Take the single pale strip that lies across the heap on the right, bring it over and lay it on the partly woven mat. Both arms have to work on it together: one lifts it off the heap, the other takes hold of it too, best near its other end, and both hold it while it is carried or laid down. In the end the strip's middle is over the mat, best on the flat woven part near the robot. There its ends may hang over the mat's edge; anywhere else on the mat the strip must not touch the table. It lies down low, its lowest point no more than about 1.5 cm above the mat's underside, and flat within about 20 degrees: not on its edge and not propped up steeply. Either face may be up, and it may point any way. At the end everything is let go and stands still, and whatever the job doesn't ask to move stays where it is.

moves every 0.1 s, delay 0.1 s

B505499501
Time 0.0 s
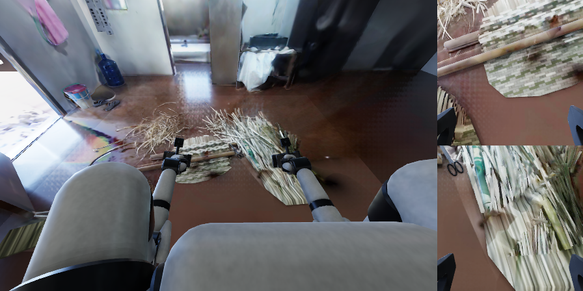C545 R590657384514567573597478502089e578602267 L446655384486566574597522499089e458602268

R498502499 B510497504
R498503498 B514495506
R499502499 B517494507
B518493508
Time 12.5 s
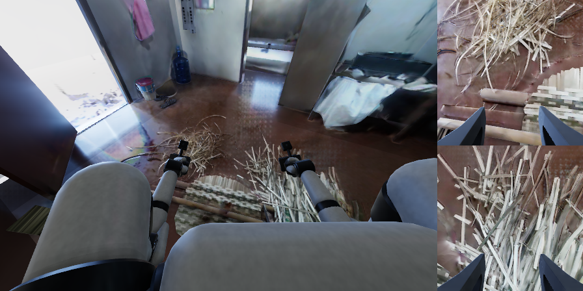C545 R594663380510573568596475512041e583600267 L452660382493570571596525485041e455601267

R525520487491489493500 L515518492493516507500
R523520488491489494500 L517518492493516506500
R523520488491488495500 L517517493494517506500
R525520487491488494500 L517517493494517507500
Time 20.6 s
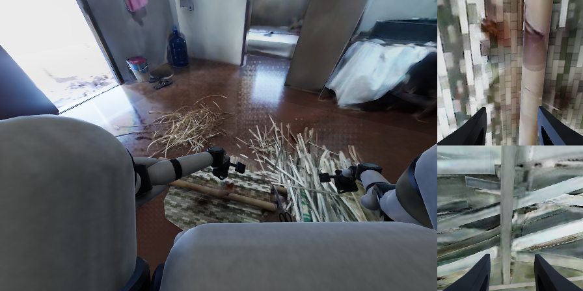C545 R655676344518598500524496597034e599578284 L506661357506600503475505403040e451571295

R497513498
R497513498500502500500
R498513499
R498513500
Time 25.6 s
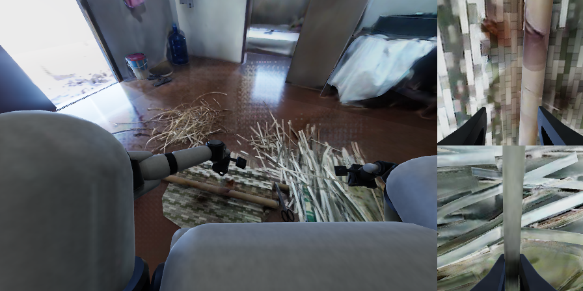C545 R657658341507599510528488595010e601590264 L506653357506600503475505403040e448567296

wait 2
R499500502500499499500e501501499
R495499508500499498500e501501499
R489497516501499497500e501500500
R479496525501498496500e501500501
R472496529501498495500e502499501
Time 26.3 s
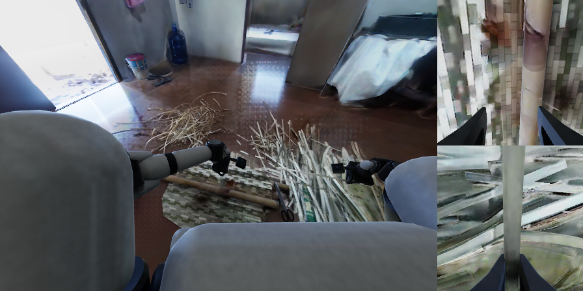C545 R654656345510599511526487596010e601590264 L506653357506600503475505403040e448567296

R464496532502497495500e503499501
R455496531503497495500e503499500
R447498527503497496500e503498500
R439500522503497498500e503498499
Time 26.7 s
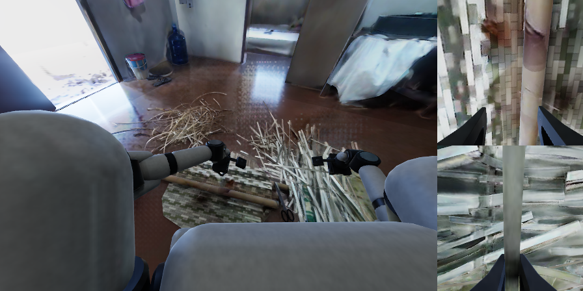C545 R637655357516598513521484596010e602589264 L506653357506600503475505403040e448567296

R434503513503498499500e503498499
R431504504503498500500e503498497
R431506494502498502500e503498497
R434507485500499503500e503497497
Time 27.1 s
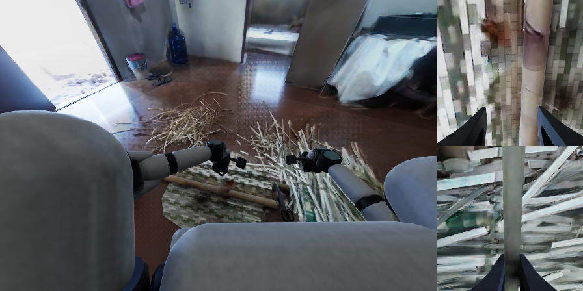C545 R608657360515598516518482597010e603588263 L506653357506600503475505403040e448567296

R439506478499500503500e503497497
R446505474499500504500e503498496
R456503475499501504500e503497497
R466503476499501503500e502498497
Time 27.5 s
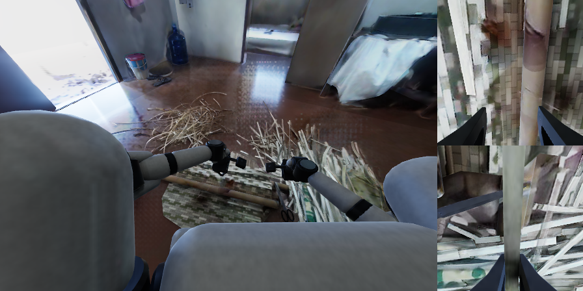C545 R583660350509599513519485597010e604587262 L506653357506600503475505403040e448567296

R474503480499500502500e502499498
R486500490e501499499
R496501497e500500501
hold
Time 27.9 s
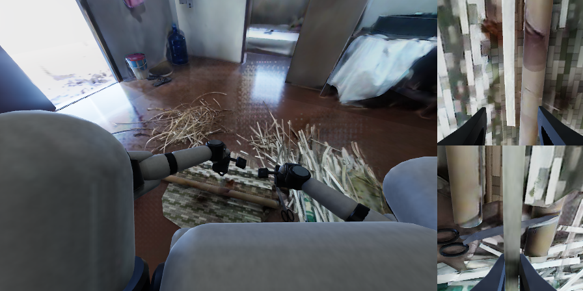C545 R573661343506599511519488597010e605587261 L506653357506600503475505403040e448567296

hold
hold
hold
hold
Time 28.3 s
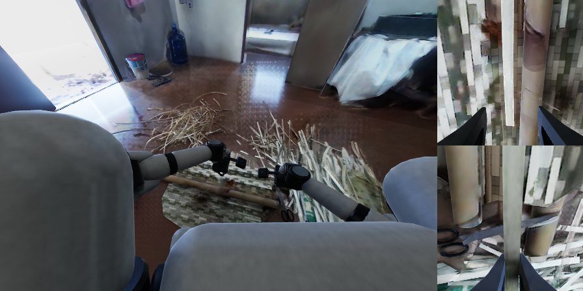C545 R573661343506599511519488597010e605587261 L506653357506600503475505403040e448567296

hold
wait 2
L502508502500500500495
L503514503500499500495
L503511502500499500495
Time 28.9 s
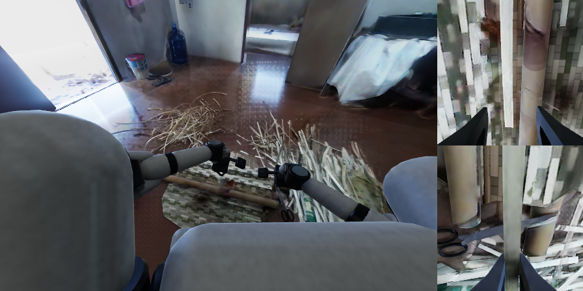C545 R573660343506599512519487597010e605586261 L506654357505600503476504403037e449567296

L504510502
L502510504
L501511503
L502510502
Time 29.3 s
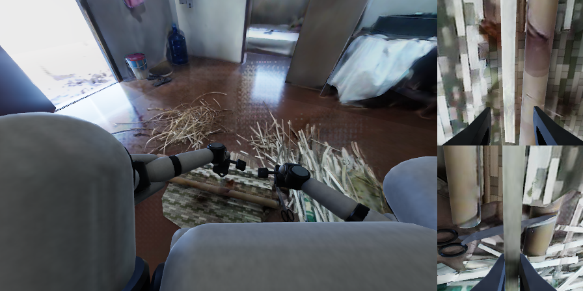C545 R573660343506599512519487597010e605586261 L506658358505600502476503403033e451570296

L503505503
L502505502
L502507503
L501509502
